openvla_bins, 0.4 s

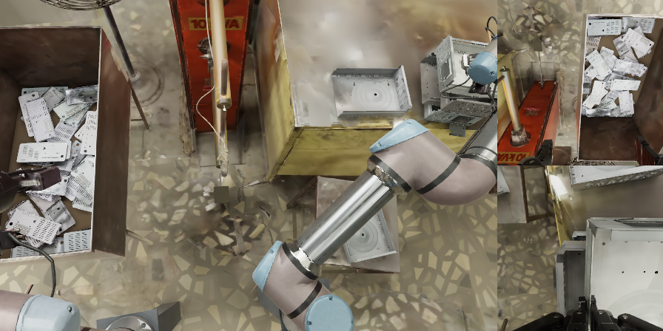R 763 -260 1162, 19 33 93, 12 -94 31, 4. L -403 14 618, -16 -19 97, -98 12 -14, 88. Camera 1165, 9 -30 -95

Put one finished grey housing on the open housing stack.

128 129 131 128 128 128 1 128 128 128 128 128 128 255
